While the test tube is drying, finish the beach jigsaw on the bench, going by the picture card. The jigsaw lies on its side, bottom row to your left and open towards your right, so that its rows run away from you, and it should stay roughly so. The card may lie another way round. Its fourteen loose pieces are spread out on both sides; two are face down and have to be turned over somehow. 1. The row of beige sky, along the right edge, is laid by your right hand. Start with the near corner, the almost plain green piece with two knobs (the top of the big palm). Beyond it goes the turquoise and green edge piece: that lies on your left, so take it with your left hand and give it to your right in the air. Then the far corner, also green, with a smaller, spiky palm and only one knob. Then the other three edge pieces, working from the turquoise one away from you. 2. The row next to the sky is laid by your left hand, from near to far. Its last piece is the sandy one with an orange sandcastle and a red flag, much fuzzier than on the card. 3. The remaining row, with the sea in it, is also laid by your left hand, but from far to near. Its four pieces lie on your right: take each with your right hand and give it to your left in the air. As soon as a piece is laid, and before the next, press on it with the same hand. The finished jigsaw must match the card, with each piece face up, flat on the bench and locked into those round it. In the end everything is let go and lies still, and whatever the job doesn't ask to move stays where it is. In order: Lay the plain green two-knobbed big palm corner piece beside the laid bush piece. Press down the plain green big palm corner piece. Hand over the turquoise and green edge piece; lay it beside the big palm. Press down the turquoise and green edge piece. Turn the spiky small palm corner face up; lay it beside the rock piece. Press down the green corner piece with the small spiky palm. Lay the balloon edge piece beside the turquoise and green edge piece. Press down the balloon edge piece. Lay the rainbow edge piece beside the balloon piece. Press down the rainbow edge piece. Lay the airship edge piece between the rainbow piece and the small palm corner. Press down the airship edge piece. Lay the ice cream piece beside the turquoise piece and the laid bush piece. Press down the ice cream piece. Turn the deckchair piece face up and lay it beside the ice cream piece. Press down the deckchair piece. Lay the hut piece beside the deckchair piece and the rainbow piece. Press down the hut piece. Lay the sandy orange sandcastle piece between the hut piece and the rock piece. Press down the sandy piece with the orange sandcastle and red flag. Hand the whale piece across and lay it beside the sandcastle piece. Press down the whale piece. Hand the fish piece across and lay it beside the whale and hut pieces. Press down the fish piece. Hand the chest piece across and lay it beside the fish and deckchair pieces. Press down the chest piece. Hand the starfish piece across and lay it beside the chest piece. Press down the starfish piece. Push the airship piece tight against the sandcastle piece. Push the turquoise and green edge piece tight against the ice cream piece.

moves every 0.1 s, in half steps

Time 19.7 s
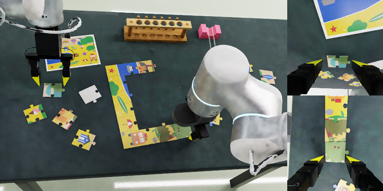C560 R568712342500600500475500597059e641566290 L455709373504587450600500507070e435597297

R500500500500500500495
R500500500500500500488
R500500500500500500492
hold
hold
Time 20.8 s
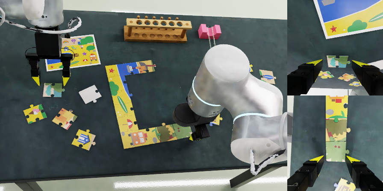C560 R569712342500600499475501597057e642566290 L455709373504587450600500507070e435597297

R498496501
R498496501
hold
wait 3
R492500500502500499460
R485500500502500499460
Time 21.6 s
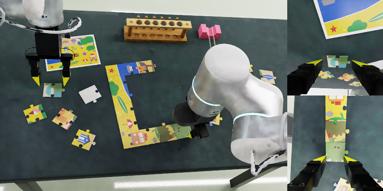C560 R568711342500600500476500597035e641565290 L455709373504587450600500507070e435597297

R479500498500498500472
R472502498500500500491
R480506495
R490510495
R498510494
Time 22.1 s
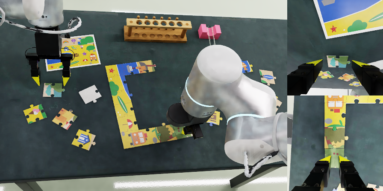C560 R563711341499600500476500597017e638566290 L455709373504587450600500507070e435597297

R501512496
R503512497
R505512496
R505510496
R505508496
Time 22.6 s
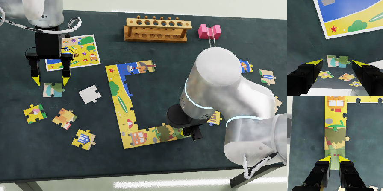C560 R563713341499600501475499597017e637566290 L455709373504587450600500507070e435597297

R506506498
R506506498
R505506496
R503506497
R504506499
R504506499
R503506497
R503506497
R501500502 L501508502498498501491
R498494507 L501512502498498501491
R495492510 L500516500498500501495
R494486508 L499512498
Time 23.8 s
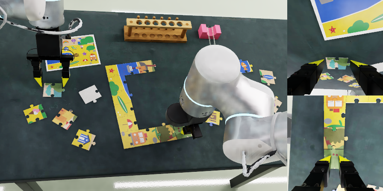C560 R563712342500600500475500597017e638566290 L455711373504586450600500508062e436598298

R497486503 L500508500
R498484501 L498506501
R497484503 L496504501
R497484503 L496504501
R497486503 L498504501
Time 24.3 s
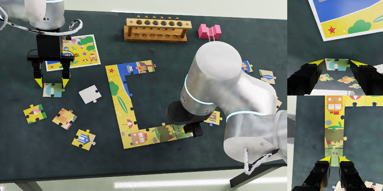C560 R563709342500600500475500597017e639565289 L455711373504586449600500508062e436599299

R499488502 L498504501
R497488503
R496488501
R496488501
R499488502
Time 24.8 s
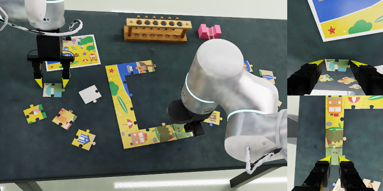C560 R563707342500600500475500597017e640564289 L455712373504586449600500508062e436599299

R499488502
R499488502
R496488501 L500502500
R496488501
R497488503
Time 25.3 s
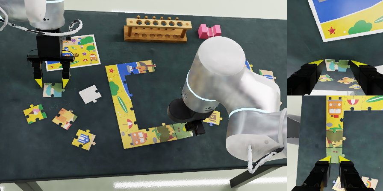C560 R563705342500600500475500597017e641564288 L455712374504586449600500508062e436599299

R499488502
R499490502
R496494501
R498496501
hold
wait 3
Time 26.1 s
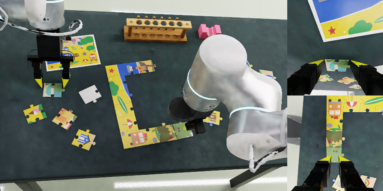C560 R563704342500600500475500597017e642563287 L455712374504586449600500508062e436599299

L500502500500500500487
L500502500500500500487
L499502498500500500493
L499502498500500500494
L498502499500500500494
L498502499500498500494
L498502499500498500504
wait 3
R500498506500514500500 L499494502
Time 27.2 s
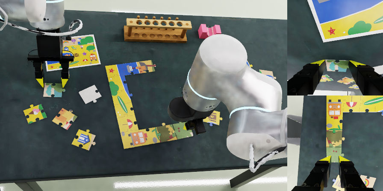C560 R563704342500600500478500597017e641563287 L455712374504586450600500508055e436599299

R499498513500528500500 L498486507
R500492529502556499500 L498472507
R503492539500580500500 L500464506
R502488549502588499500 L521464502505490503500
R501486554502594499500 L538466502510478507500
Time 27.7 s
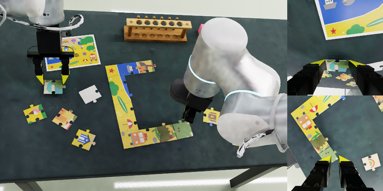C560 R563701349499600500542500591017e635562286 L457708375505587451599503515055e436596297

R500486552501594498540 L580462488518454512500
R501486554501594498540 L612458478523434516500
R501488554502594499540 L633460462522424510500
R503488555502594499524 L644466459521418508500
R507488554501594498511 L644476450518416503500
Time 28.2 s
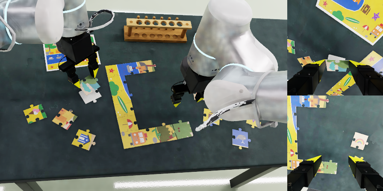C560 R563698359499600499595501531070e626562285 L482703375517596477569506572055e432581286

R505486555501594498500 L649482447516416498500
R505486553501594498500 L651486446510414491500
R505486555501594498500 L653490446508416485500
R505488553501590498500 L653494446505418480500
R504488551503588497500 L656498443501420475500
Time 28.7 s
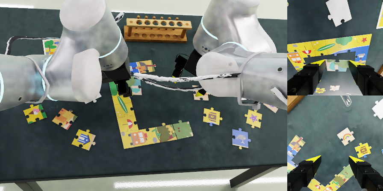C560 R563695372499600499578500437072e614563282 L521697370534593515479492597055e439572280

R492494529503566497500 L652506448499430473500
R478498510501544498500 L646510452497442474500
R463504488501520498500 L616514469496466485500
R458508477 L590516480496488493500
R469508478 L553506497
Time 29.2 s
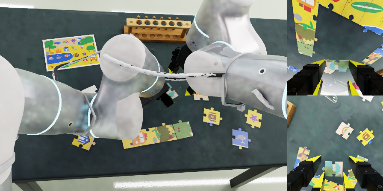C560 R556694372500600500557500418072e606564279 L546698365540587529442500581055e456572286

R482508482 L527502501
R494506493 L511498501
R499506498 L505496503
R501504498 L502496501
R501504498 L502496501
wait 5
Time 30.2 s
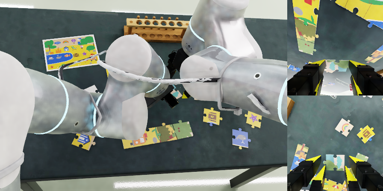C560 R555695370500600500558500418072e604564278 L548698366541587529442500581055e458573287

hold
R500504500499500502496
R500506500
R500508500
R500508500
R500510500
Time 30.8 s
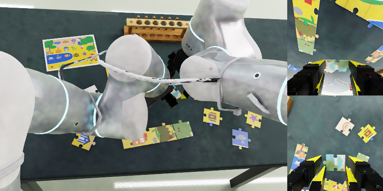C560 R555696370499600500557500418069e605564279 L548698366541587529442500581055e458573287

R501512498498500501500
R501510498
R502508499
R500508500
R500510500
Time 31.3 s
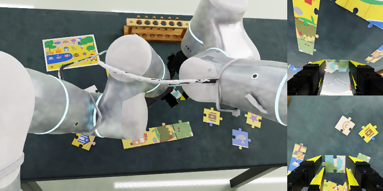C560 R555698370499600499557500418069e604565280 L548698366541587529442500581055e458573287

R502510499
R502508499
R502508499
R500506500
R502504499
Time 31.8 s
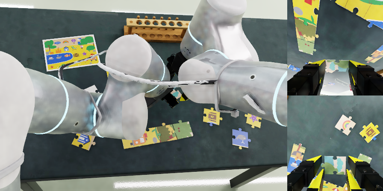C560 R555699370499600499557500418069e604566280 L548698366541587529442500581055e458573287

hold
hold
hold
R501500502500500500481
R501500502500500500481
R500500500500500500489
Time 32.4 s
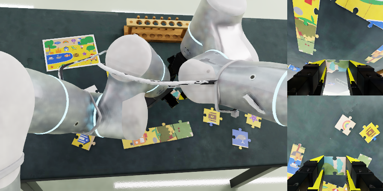C560 R555699370499600499557500418056e604566280 L548698366541587529442500581055e458573287

R500500500500500500494
R500500500500500500494
R500498500500500500494
R500500500500500500504
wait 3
L500500500500500500516
L500500500500500500516
L500500500500500500510
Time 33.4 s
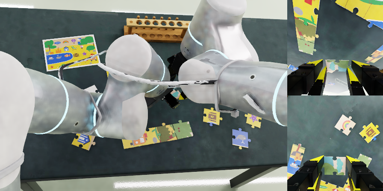C560 R555699370499600499557500418056e604566281 L548698366541587529442500581069e458573286

hold
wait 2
L489498491
R500500500500498500500 L477496484
R501502498500476500500 L443494477497502505500
R505504494500458500500 L412494475495500510500
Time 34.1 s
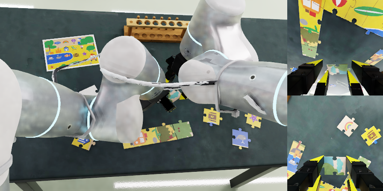C560 R555700370499600500567500426056e605566282 L543698362539588526443501582069e455570284

R507508490501434502500 L375498492490498517493
R513512486501414502500 L359500507486500525494
R513522482498408501500 L347500525487500529500
R512530482498408501500 L345496534488500531500
R509536481498422501500 L347506533486502531500
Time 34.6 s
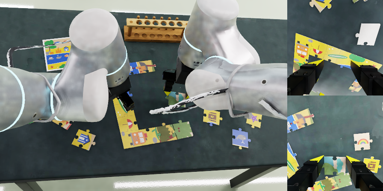C560 R558704368500600501600500498056e615567288 L509702361519598511444502583064e453562274

R510540483498434501500 L350512535486502531500
R509530487498460501500 L369530529487500527500
R505518490498484499500 L386544524490500524500
R501506498500494500500 L427540513492502517500
L456532504495500510500
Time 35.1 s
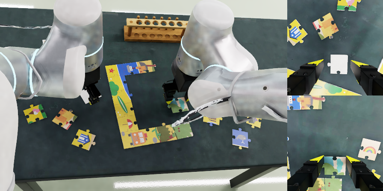C560 R559709366500600500597500524056e618570291 L484708366501600501445500584064e458562276

L480518502
L489510499
L493508498
L493506498
L495504497
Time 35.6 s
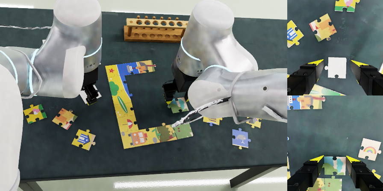C560 R559709365500600500597500524056e618570291 L482710366500600501445499584064e458563277

hold
hold
hold
R502502491
R501504481
R503510466
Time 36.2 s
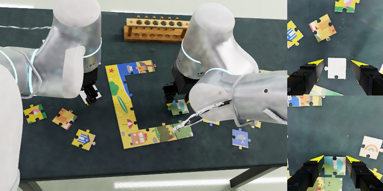C560 R559710363499600500597501524056e619569291 L482710366500600501445499584064e458563277

R500512458499498498500
R503514466
R502512479
R502508491
R501506498
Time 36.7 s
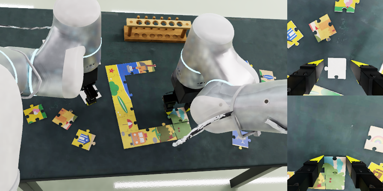C560 R559712358500600500597500525056e618568289 L482710366500600501445499584064e458563277

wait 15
R498500501
hold
hold
hold
hold
R500500500500500500514
hold
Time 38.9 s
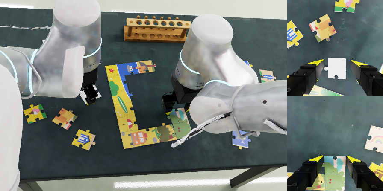C560 R559713358500600500597500525063e617568290 L482710366500600501445499584064e458563277

R500500500500500500496
R500500500500500500488
R500500500500500500493
hold
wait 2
R500496500500500500506
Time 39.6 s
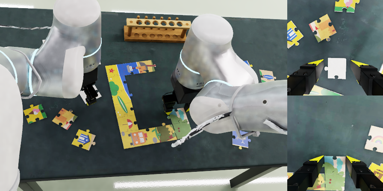C560 R559713358500600500597500525058e617568290 L482710366500600501445499584064e458563277

R500490500500500500506
R500492500
R499494502
hold
hold
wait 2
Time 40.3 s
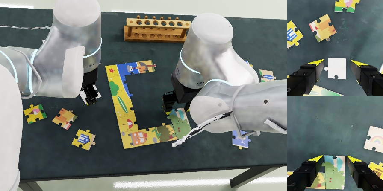C560 R559712358501600500597500525062e618568289 L482710366500600501445499584064e458563277

R501496496500500500460
R501496489500500500460
R503496482500500500467
R506498477500500500486
R507502481500500500495
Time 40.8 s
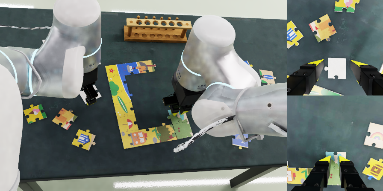C560 R559711355500600500597500525017e618566288 L482710366500600501445499584064e458563277

R507508488
R505510494
R505510494
R505510496
R505512494
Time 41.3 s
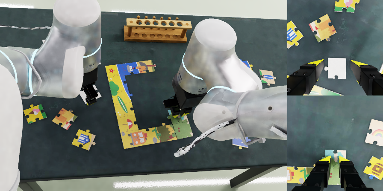C560 R559712354500600500597500525016e618566287 L482710366500600501445499584064e458563277

R503510497
R505508496
R503506497
R504506499
R504506499
R503506497
R503504497
R504504499
R504504499
R504504499
R501498502 L500508500498500501490
R498492507 L501514502498502501490
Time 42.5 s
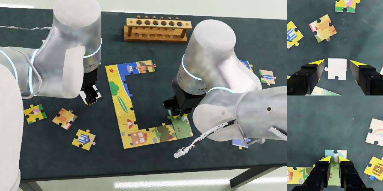C560 R560712354500600500597500525016e618566287 L482711366500600500445500584058e458564277

R495490510 L503516503499502502495
R494486508 L502510501
R495482504 L502506501
R496482501 L502504501
R494480502 L501504502
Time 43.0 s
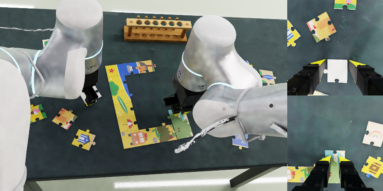C560 R560710354501600500597499524016e619566287 L482712366499600499446500584055e459565279

R496482501 L501504502
R496486501
R496486501
R496486501
R494486502
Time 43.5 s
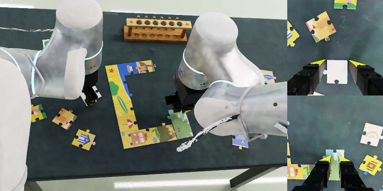C560 R560708355501600500597499525016e620565286 L482713366498600499446500584055e459565279

R494486502
R496486499 L502502501
R496486499
R496486499
R496488499
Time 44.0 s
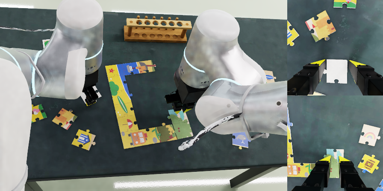C560 R560706355501600500597499525016e621564285 L482713366499600499446500584055e459565279

R496488499
R496486501
R496486501
R494488502
R496492499
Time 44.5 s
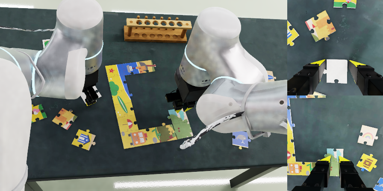C560 R560704355501600500597499525016e621563285 L482713366499600499446500584055e459565279

R496494499
R496496499
R496496499
R496496499
R498496501
hold
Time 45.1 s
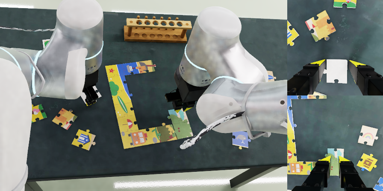C560 R559704355501600500597500525016e622563285 L482713366499600499446500584055e459565279

hold
hold
hold
L499502498500500500487
L500502500500500500487
L499500498500500500493
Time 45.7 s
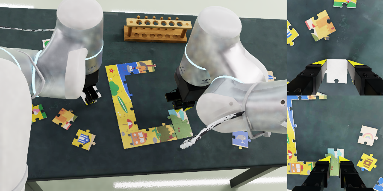C560 R559703355500600500597500525016e622563285 L482713367499600500446500584048e460565279

L499500498500500500495
L499500498500500500495
L499500498500500500495
L499500498500500500505
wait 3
R496494499499510511500 L499492502
R492488500497520520500 L500484506
R488474501490542538500 L500470506
R484466502482560553500 L500460508
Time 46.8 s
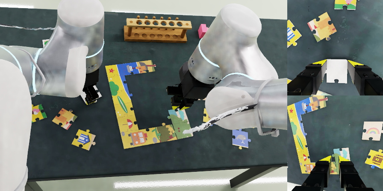C560 R555699355480598498598520503016e631563286 L483711366498600498446501584048e457565278

R487456504472568562500 L510458505504504484500
R487454504464568564500 L521464500506508471500
R485452504456564565540 L537458485509512443500
R481450507450560564540 L551452473510518420500
R481448514444554564536 L551442467514516404500
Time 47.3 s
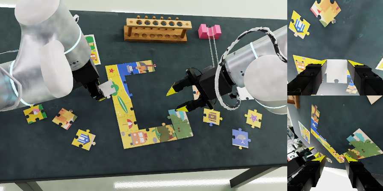C560 R549688354429569492558553439054e661573293 L496700365541591504466511594048e434568273

R484448515437548564518 L546440466517514401500
R487450518430542562507 L545442462519512401500
R489454520428534560500 L547444461524510402500
R488460522429526556500 L550448465525506405500
R485470519430518553500 L549456467524504410500
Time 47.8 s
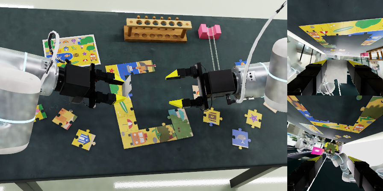C560 R542672355402516490513518403065e680591300 L513683357596528508491503600048e401589267

R470486513450510537500 L554474478517500435500
R458502506469504521500 L561494489506498457500
R447502497486500510500 L566494489504502478500
R448504492 L561498495500502492500
R465504493 L539498497
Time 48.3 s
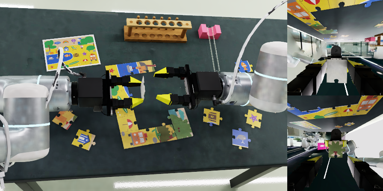C560 R533671356400500492508501400065e679601307 L525681356600501510490499600048e396604273

R479500493 L524494497
R491502496 L512496499
R496504499 L506496498
R498504499 L502496499
L502496499
L502496499
L502496499
hold
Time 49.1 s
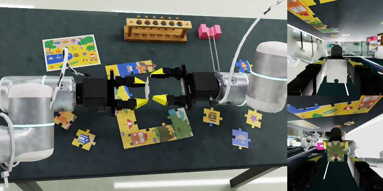C560 R531671356400500491509501400065e677602308 L527680355600500509491499600048e397605275

hold
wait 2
R498498499500500500495
R495498497500500500495
R493496496
R492496494
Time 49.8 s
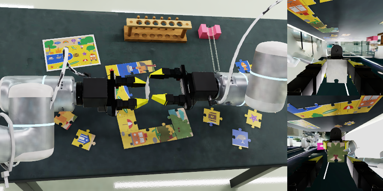C560 R530671356400500492508501400061e677601308 L527680355600500509491499600048e397604275

R490494495502500499500
R493496496
R492496494
R493500496
R491500496
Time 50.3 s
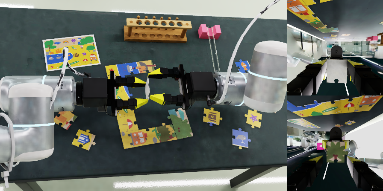C560 R529671355400500492508502400061e676601308 L527680355600500509491499600048e397604275

R491500496
R491498498
R494498500
R496498499
hold
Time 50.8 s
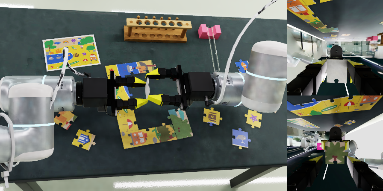C560 R527671355400500492508501400061e675601309 L527680355600500509491499600048e397604275

hold
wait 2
R500500500500500500481
R500500500500500500481
R500500500500500500490
R500500500500500500494
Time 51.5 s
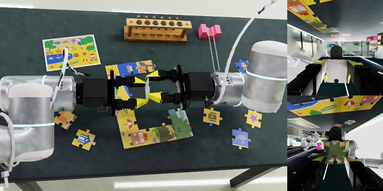C560 R527671355400500492508501400049e675601309 L527680355600500509491499600048e397604275

R500500500500500500494
R500500500500500500494
R500500500500500500504
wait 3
L500500500500500500517
L500500500500500500517
L500500500500500500511
hold
